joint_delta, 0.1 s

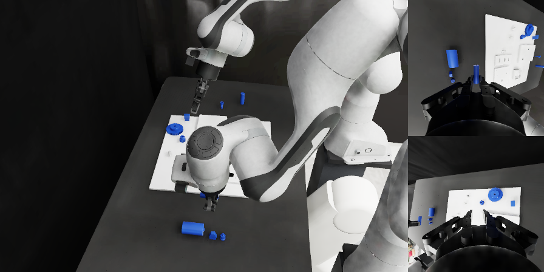R joints 6 8 -10 -139 59 148 -103, 527 -232 137, 27 42 -87, 13 -91 -40, 28. L joints -18 0 10 -150 -45 145 -15, 416 133 116, -1 -41 -91, -1 -91 41, 14. Camera 345 798 880, 11 -76 -64, -99 -15 0

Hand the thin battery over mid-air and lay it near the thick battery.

R508507506483509593469501 L510463504456624545398486
